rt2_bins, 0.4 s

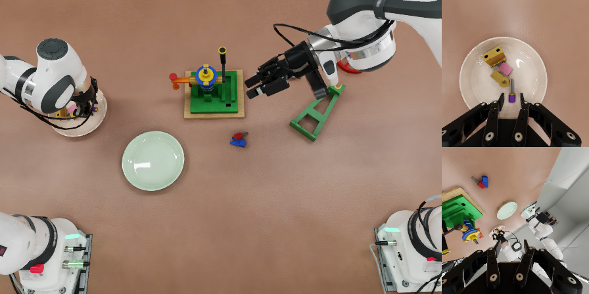R 352 -55 283, -29 86 -41, -82 0 57, 60. L 439 460 25, 5 12 -99, 97 -25 2, 42. Camera -66 13 1039, 33 1 -94, -2 -100 -2

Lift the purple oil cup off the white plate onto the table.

0 128 128 128 128 128 128 83 128 128 129 128 128 128 254
